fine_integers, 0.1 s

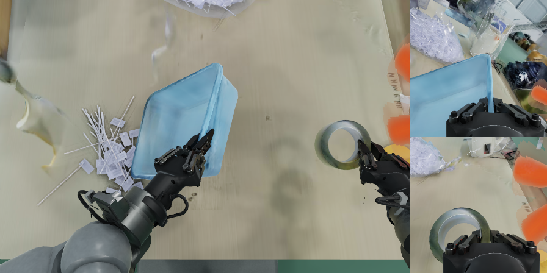R 449 -328 177, 73 0 -68, 0 -100 0, 19. L 452 -1 257, 77 -54 -35, -28 -77 57, 11. Camera 296 3 853, 24 0 -97, 0 -100 -1
44932,-32799,17725,28808,-16,12522,1859,45200,-138,25681,21360,462,12028,1063

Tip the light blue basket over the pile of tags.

44906,-32803,17715,28823,-10,12508,0,45247,-3528,24752,22178,-783,12422,0
